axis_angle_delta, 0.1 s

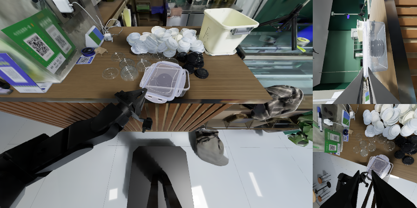R 580 1 378, 27 43 -86, 17 -90 -40, 29. L 420 73 81, 80 -60 -4, -3 3 -100, 9. Base. Camera 219 27 338, 50 1 -87, 0 -100 -1

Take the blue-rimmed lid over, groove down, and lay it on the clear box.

right position: 0.0 0.0 0.0; gripper: 3.0
left position: 0.1 -0.4 0.0; rotation: 0.04 -0.15 0.99 2.3; gripper: 0.0
base: 0.0 0.0 0.0
